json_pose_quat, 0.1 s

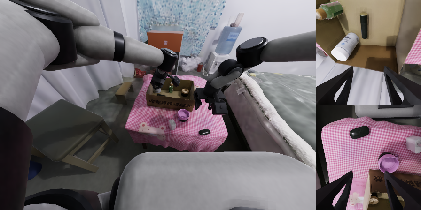R 371 -154 128, 0 -1 -100, 3 100 -1, 60. L 550 68 143, 37 25 -90, -90 32 -28, 59. Base. Camera 65 59 461, 70 1 -72, 0 -100 -1
{"right": {"position": [0.371, -0.154, 0.128], "rotation": [0.001, -0.014, -1.000, 0.003], "gripper": 0.060}, "left": {"position": [0.550, 0.068, 0.143], "rotation": [0.229, -0.582, 0.781, -0.011], "gripper": 0.059}, "base": [0.000, 0.000, 0.000]}

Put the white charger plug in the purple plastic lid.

{"right": {"position": [0.363, -0.120, 0.127], "rotation": [0.000, 0.026, -1.000, -0.001], "gripper": 0.053}, "left": {"position": [0.535, 0.092, 0.152], "rotation": [0.225, -0.579, 0.784, -0.008], "gripper": 0.069}, "base": [0.000, 0.000, -0.002]}
